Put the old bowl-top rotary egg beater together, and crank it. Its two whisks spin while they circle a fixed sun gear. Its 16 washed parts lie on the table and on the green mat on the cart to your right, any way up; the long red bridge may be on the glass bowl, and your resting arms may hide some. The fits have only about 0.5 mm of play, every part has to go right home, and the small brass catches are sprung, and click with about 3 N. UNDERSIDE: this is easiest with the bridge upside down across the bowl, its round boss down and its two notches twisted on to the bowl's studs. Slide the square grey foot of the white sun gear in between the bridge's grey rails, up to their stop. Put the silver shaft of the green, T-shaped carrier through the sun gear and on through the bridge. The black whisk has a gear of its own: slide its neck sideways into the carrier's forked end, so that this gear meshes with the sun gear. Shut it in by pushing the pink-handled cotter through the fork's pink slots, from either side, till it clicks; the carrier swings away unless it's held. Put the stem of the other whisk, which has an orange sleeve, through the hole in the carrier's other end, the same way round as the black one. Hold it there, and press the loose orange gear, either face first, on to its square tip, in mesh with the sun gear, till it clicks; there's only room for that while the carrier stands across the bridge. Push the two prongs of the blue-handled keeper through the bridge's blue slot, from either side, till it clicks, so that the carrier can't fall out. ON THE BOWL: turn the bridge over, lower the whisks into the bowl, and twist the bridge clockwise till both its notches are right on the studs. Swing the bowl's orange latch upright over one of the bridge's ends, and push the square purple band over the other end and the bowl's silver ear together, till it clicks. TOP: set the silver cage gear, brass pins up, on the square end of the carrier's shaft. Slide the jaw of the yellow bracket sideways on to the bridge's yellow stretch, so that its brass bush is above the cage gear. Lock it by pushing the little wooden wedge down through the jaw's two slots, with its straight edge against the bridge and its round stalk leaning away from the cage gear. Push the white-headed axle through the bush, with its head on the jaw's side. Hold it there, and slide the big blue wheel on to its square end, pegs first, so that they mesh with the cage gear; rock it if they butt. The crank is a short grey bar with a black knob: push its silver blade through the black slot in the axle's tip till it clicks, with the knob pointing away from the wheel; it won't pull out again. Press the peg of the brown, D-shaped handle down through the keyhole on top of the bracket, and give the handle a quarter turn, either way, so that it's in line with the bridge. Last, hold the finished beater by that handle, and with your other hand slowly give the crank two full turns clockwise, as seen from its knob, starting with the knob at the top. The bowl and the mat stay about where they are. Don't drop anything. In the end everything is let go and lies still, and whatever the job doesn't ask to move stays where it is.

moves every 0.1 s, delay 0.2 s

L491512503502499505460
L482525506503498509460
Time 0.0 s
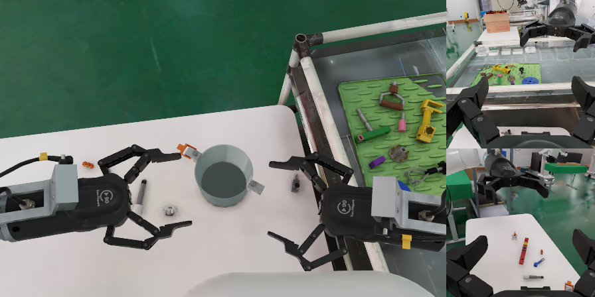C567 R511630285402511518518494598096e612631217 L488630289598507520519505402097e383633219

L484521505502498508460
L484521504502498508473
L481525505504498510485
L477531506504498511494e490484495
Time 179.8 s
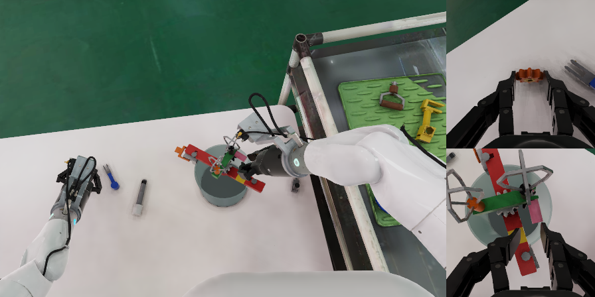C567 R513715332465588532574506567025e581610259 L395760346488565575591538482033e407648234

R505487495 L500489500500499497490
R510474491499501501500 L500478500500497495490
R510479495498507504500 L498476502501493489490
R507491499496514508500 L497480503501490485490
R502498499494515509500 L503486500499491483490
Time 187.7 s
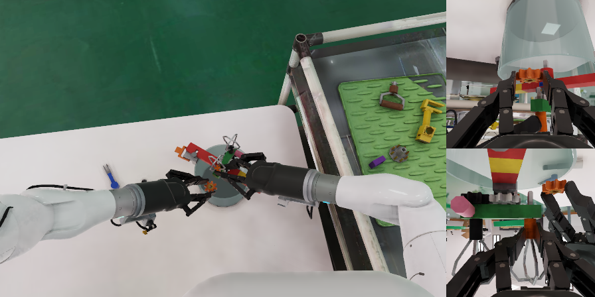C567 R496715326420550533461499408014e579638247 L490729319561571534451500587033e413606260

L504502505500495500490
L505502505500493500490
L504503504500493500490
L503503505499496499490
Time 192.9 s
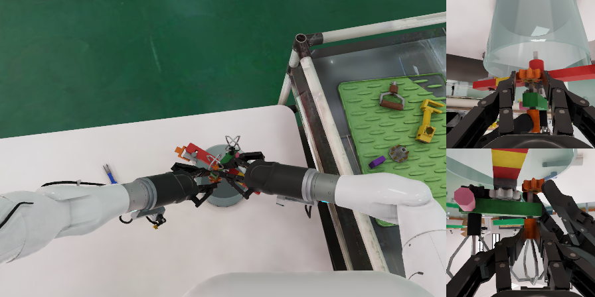C567 R495714326419549532462498408014e579638248 L493727325557573539443501582033e415605261

R502502500 L501497502
R502502500 L501498501
R502503500 L501498501
R502503499 L501498501
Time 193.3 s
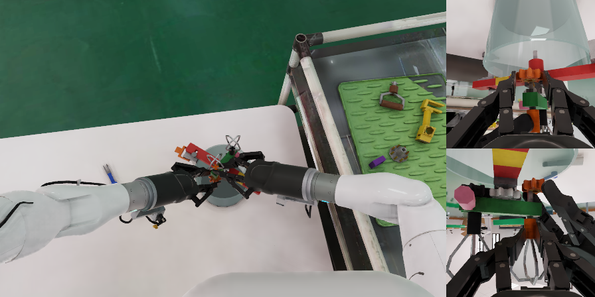C567 R495714326419549533462499408014e579638248 L493727325557572539443500582033e415605261

R502503499 L502500501
R502503499 L502502501
R502504499 L502504500
R501504498 L502506500
R500503498 L502506500
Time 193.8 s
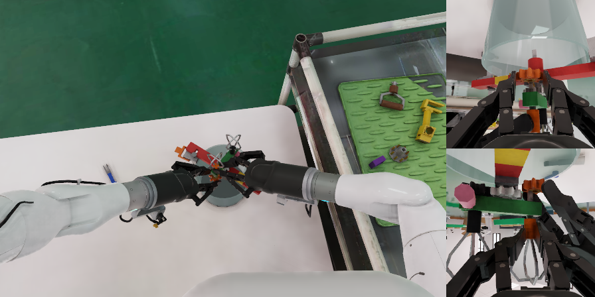C567 R495714327420549533461499408014e579637248 L493727325557572539443500582033e415605261

R499502497 L502505500500500500490
R499502497 L503505498500501499490
R499502497 L503505498
R499502497 L502505497e497508497
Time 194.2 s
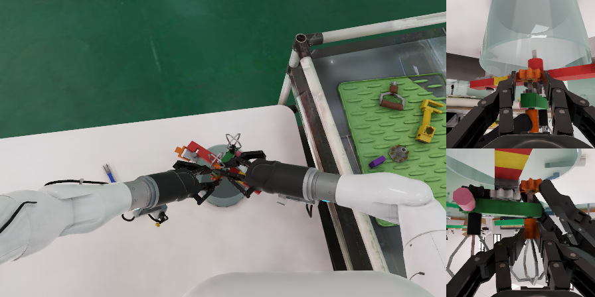C567 R495715327420550533461499408014e579638248 L494728327558572540443500582033e416607261

R498501497 L501505497e496506497
R497500498 L499504497
R497500498 L499503497
R497500497 L499503497
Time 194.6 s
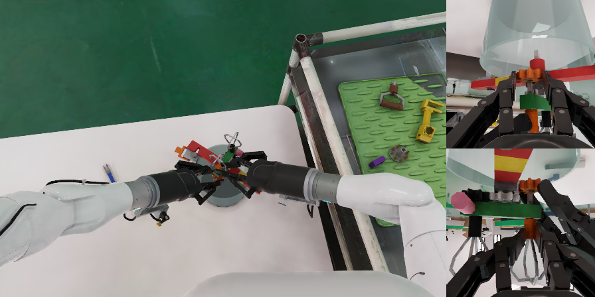C567 R496715327420550533461499408014e579638248 L495728327558571539444500583033e415608261

R497500497 L500503497
R497500497 L500503497
R497500497 L500503498
R497499498 L498504498
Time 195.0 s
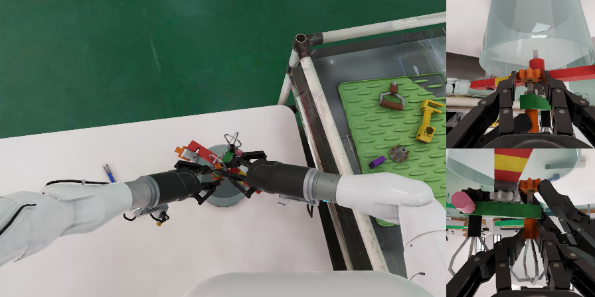C567 R496715327420550533461499408014e579638247 L495728327559571540444500583033e415609261

R498499499 L498503498
L499503498
L499502499
L499502499
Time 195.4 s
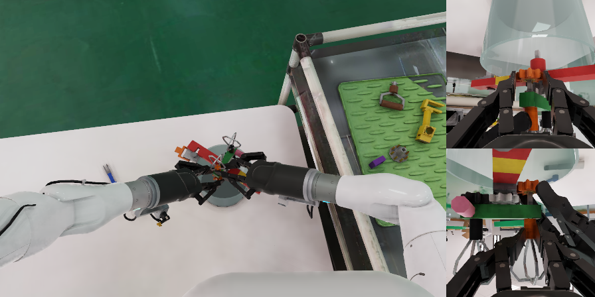C567 R496715327420550533461499408014e579638247 L495728326559571539444500583033e415609261

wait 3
L499499500501500499490
L499497500
L499496500
L500495501500499498490
L500493503
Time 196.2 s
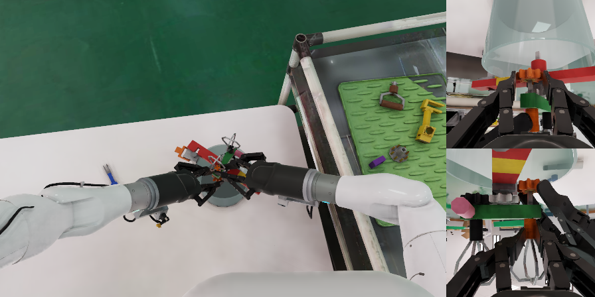C567 R495716326420550533462499408014e579638247 L495728326559571539444500583033e414609260

L500491503
L501490503
L501488504
R502501501 L502487505
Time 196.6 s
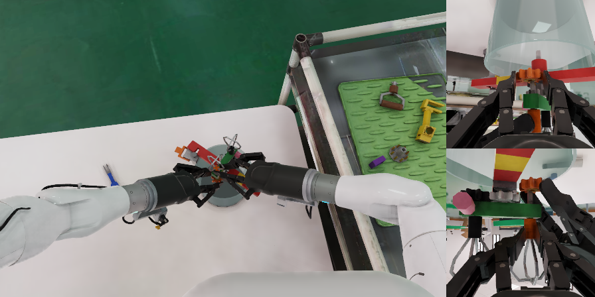C567 R495715326420550532462498408014e579638247 L494728325559570539444501583033e413609260

R503503501 L503487505
R504504501 L504488505
R504505501 L500500500500500500490
R505506501 L500500500
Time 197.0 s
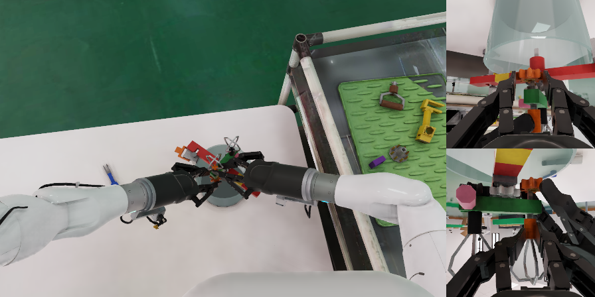C567 R494714326419549532462498407014e579638248 L493727325559571539443501582033e412608260

R505506501
R504504500 L501497502
R504504501 L502497502
R505504501 L502497502
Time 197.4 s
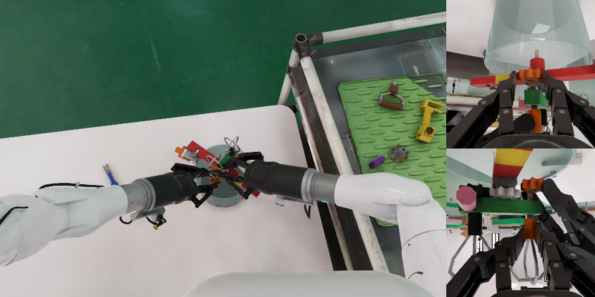C567 R494714326419549532462498407014e579638248 L493727324558571539443501582033e412607260

R504504500 L501497502
R504504500 L501497502
R504504500 L501498501
R504504500 L501500502
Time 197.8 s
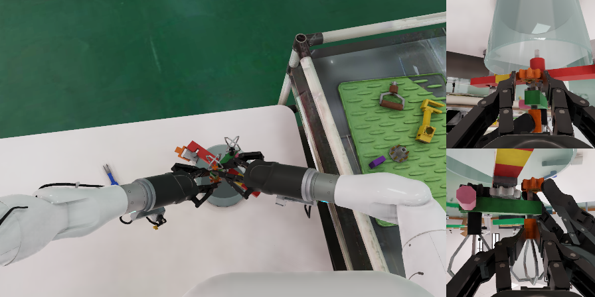C567 R494714326419549532462498407014e579638248 L493727325558571539443501582033e412607260

R504504500 L501502502500501500490
R504504500 L501504502
R503504499 L500506501500502500490
R502503499 L500507501
R500502499 L499508501500502500490
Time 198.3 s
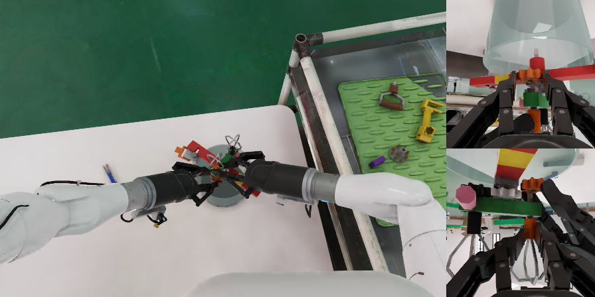C567 R495714327420550533461499408014e579638248 L494727325559571538444502583033e414608261

L500506499499505500490
L499505498499508500490
L499504498500507501490
L498504497
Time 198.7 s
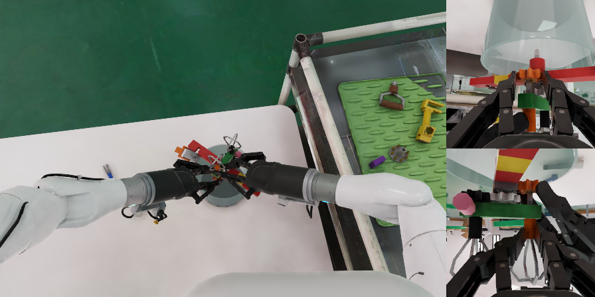C567 R495715326420550533462499408014e579638248 L495728327562570535448503585033e418610262

L498504498
L498504498
L498504498
L498504498
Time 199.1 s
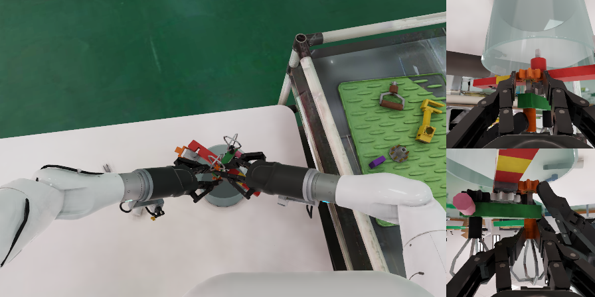C567 R495715326420550533462499408014e579638248 L495728326564570533452502588033e420611262

L498504498
L498503498
L498502499
hold
hold
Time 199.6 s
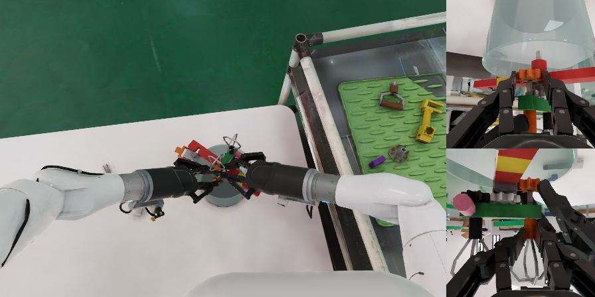C567 R495715326420550533462499408014e579638248 L494729326563570533452503588033e420611262

hold
L500501500
L501500500
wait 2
L502498501
L502498501
L501497501
L501496502
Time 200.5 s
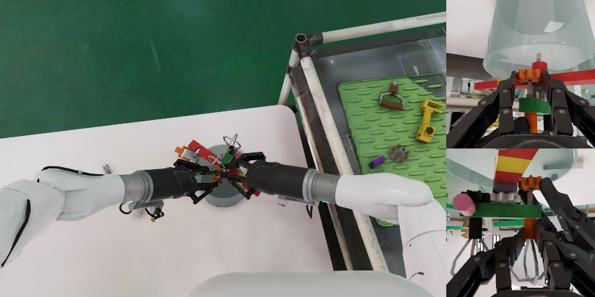C567 R495715326420550533462499408014e579638248 L494729326563570532452503588033e420611262

L500496502e494500498
L499497502e493500498
L499498502
hold
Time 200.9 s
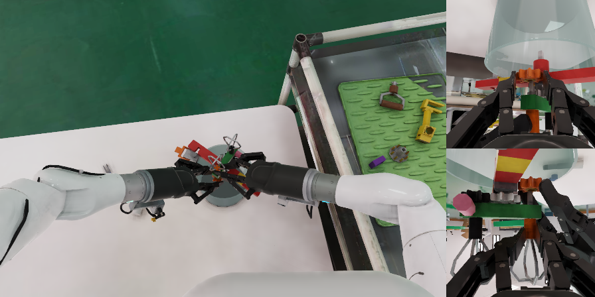C567 R495715326420550533462499408014e579638248 L495728326563570532452502588033e419611262

hold
hold
hold
hold
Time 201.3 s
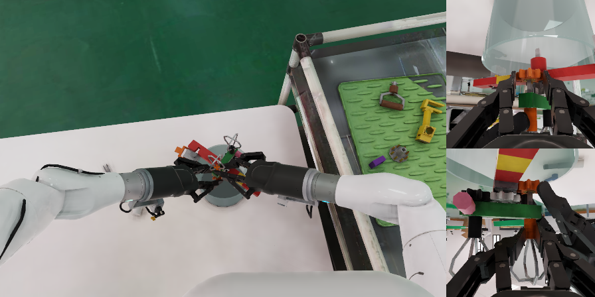C567 R495715327420550533461499408014e579638248 L495728326563570533452502588033e419611262

hold
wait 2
L500499501
hold
L500498501
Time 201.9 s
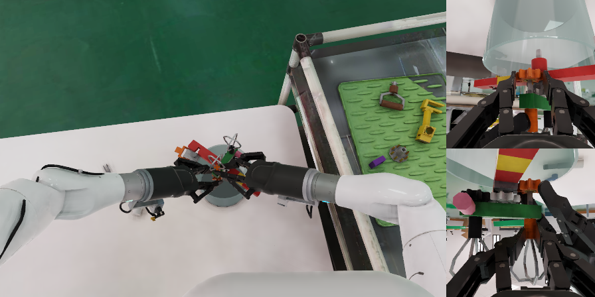C567 R495715326420550533462499408014e579638248 L495728326563570533452502588033e419611262

hold
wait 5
L500499501
L499499501
L500498501
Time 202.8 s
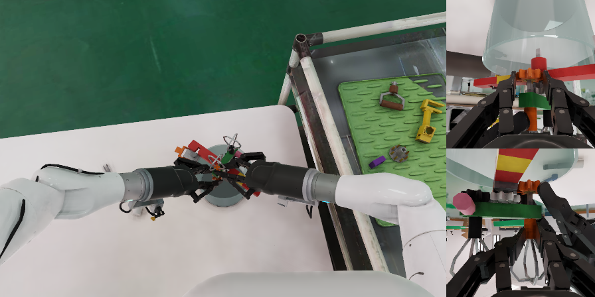C567 R495715326420550533462499408014e579638248 L495728326563570533452503588033e419610262

L500498502
hold
hold
hold
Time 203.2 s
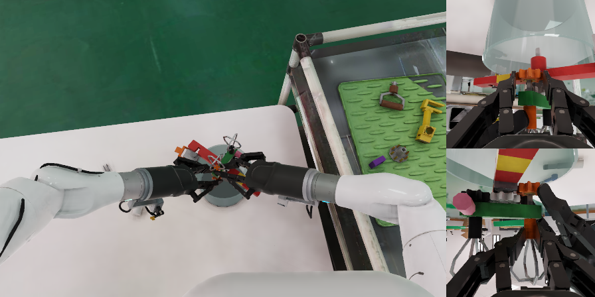C567 R495715326420550533462499408014e579638248 L494727326563570532452503588033e419610262

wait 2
L500498501
L500496501
L500495501
L500494501
L500495501
L500495501
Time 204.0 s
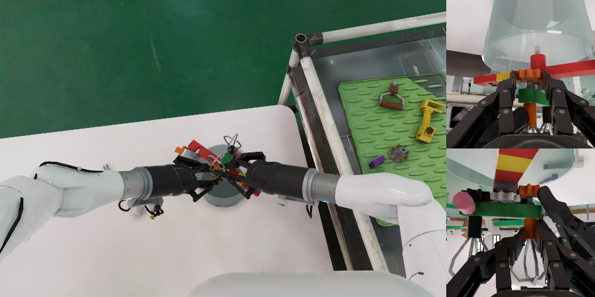C567 R495715327420550533461499408014e579638248 L494726326563571532452502588033e419609262

L500495501
L500494501
L499494501
L499494502
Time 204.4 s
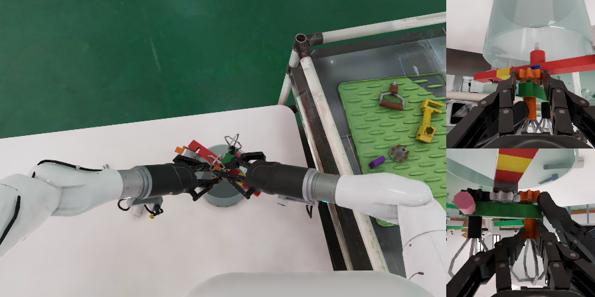C567 R495715327420550533461499408014e579638248 L494725326563571532452502588033e418607262

L500497502
L500498501
L500498501e495501498
L500498501
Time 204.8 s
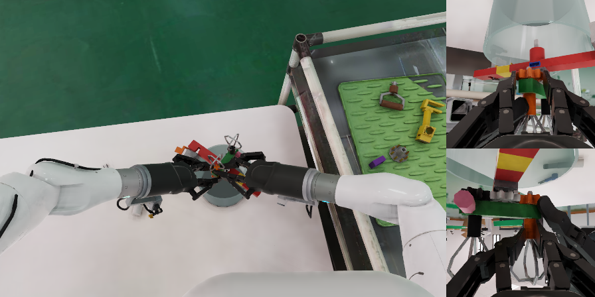C567 R495715326420550533462499408014e579638248 L494723326563571532452503588033e418606262

L501498502
R501502499
R501502499
R501502499
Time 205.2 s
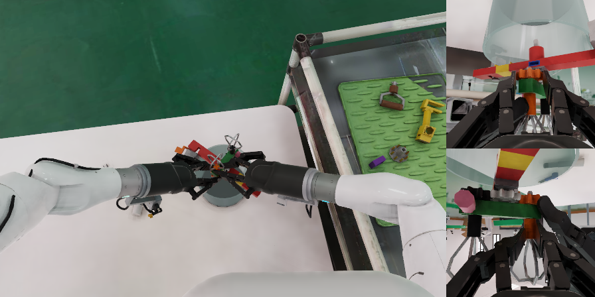C567 R495715327420550533461499408014e579638248 L494723327563571532452502588033e417606262

R501501499
hold
hold
hold
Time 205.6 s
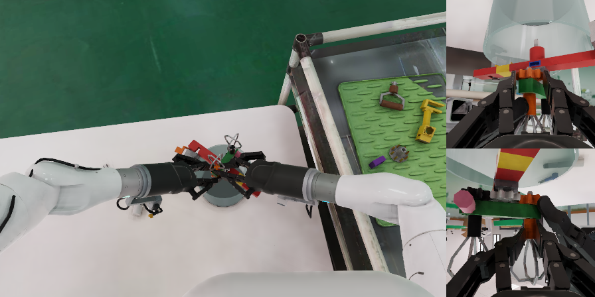C567 R495715327420550533461499408014e579638248 L494723327563571532452503588033e417606262

hold
L500500500
L500502500
L500502499
R500501499 L499503499
R500501499500500500514 L499503499
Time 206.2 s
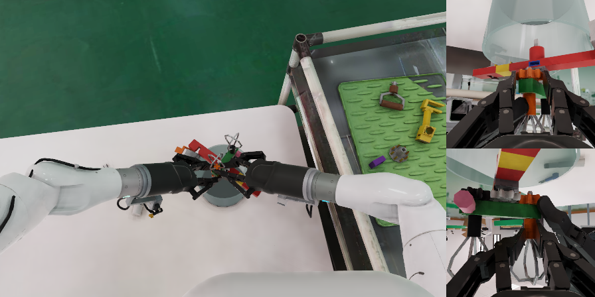C567 R495715327420550533461499408014e579638248 L494723327563570532452503588033e417607262

R500501499500500500513 L499502499
R500500499500500500511 L499502499
L498503498
R498499500 L498503498
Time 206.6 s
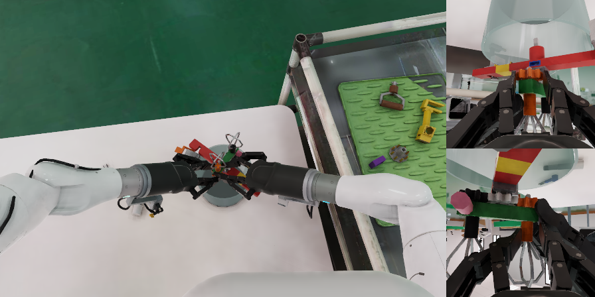C567 R496716326420550533461499408023e579638247 L495723327563570533452503588033e417607262

L499502498
L499502498
R504496499 L499502498
R507494498
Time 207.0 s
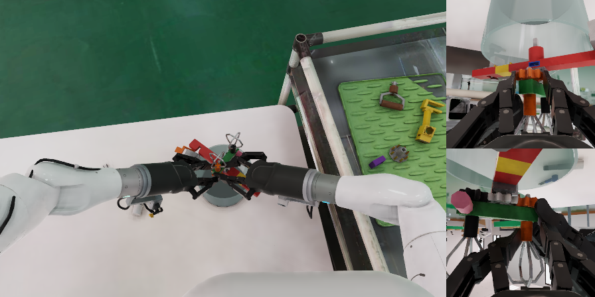C567 R496716326420550533461499408025e580638247 L494723327563570533452502588033e417607262

R510495498
R507497500
R506498501
R506497500
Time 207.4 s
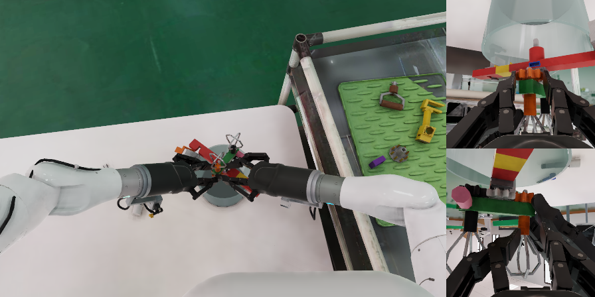C567 R497714325420550532462499408025e583637246 L494723327563570533452502588033e417607262

R508495500
R509496500
R507497501
R504499501
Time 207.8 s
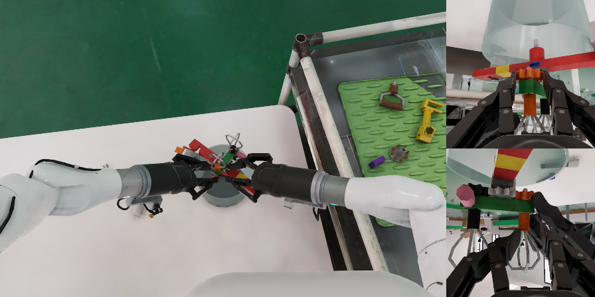C567 R499713324420550532462499408025e585637245 L494724327563570533452502588033e417607262

R502500501
hold
R501499502
R501499503
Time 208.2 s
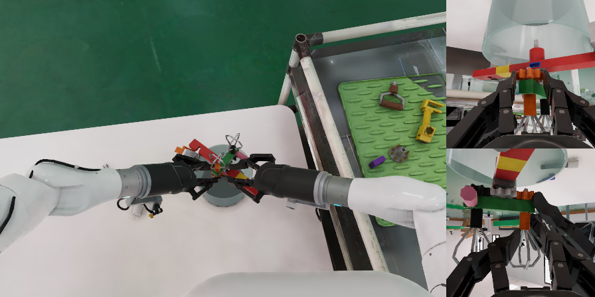C567 R500712324420550532462499408025e586637244 L494724327563570533452502588033e417607262

R501499502
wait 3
R507493492
R514488482
R521497483497504496511
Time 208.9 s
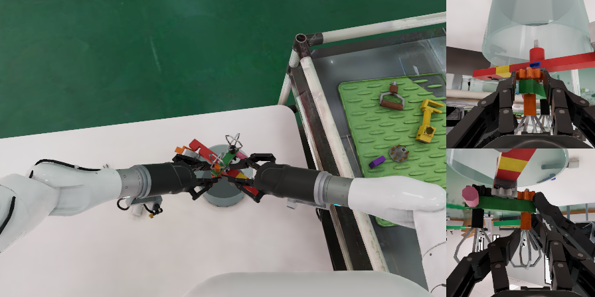C567 R500711324420550533462499408025e588636243 L494724327563570533452502588033e417607262

R522507490494508492511
R516517503495509490508
R515524512495509490500
R509517511498506494500
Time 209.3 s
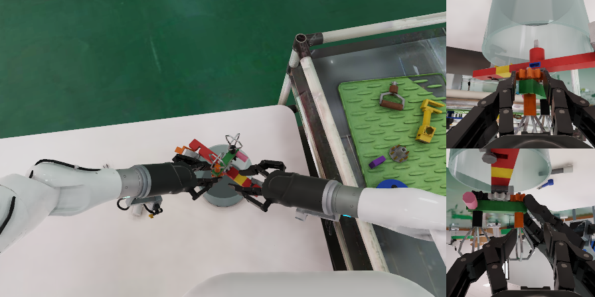C567 R507713319427559536453495412035e599632237 L494724327563570533452502588033e417607262

R501512509499504495500
R499515509497506495500
R498515509498505495500
R498511508498503496500
